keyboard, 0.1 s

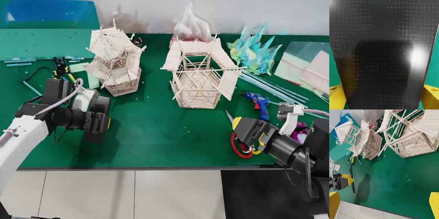R 216 552 213, -53 46 71, 71 70 8, 94. L -234 714 298, 36 88 32, 91 -26 -32, 76. Camera 813, 0 90 43, 100 0 0

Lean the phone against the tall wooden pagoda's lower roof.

R> a9 f3 w1 q1 j3 L> d9 r5 s2 i5 e6 l1 x41
